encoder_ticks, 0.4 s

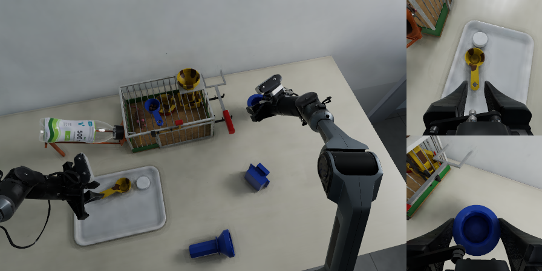R joints -13 134 -93 56 33 -82, 565 -335 64, 63 31 -71, 44 -90 -1, 76. L joints 2 114 -67 -39 51 102, 373 203 71, 11 -48 -87, -97 -25 2, 32. Camera 68 -40 864, 46 -10 -88, -21 -98 0
1899,3568,991,2687,2419,1114,76,2074,3349,1286,1600,2624,3213,32

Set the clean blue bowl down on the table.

1888,3581,983,2700,2419,1095,63,2074,3349,1286,1600,2624,3213,32
